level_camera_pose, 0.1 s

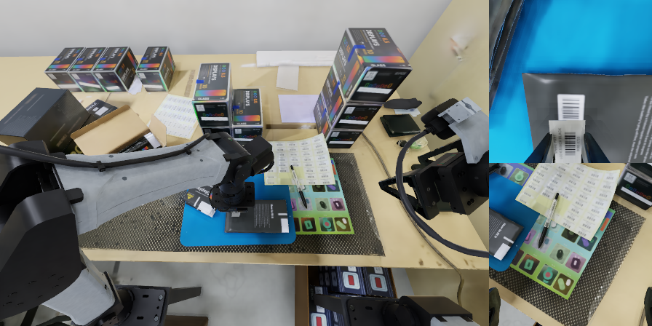R 270 296 157, -28 83 49, 87 0 49, 97. L -38 521 172, 0 100 -6, 100 0 0, 20. Camera 560, -2 85 52, 100 2 0
R567574289472583549587500549097 L491630293500600494600500500020

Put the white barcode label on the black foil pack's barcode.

R567574289472583549587500549098 L491633295501600496600499499018
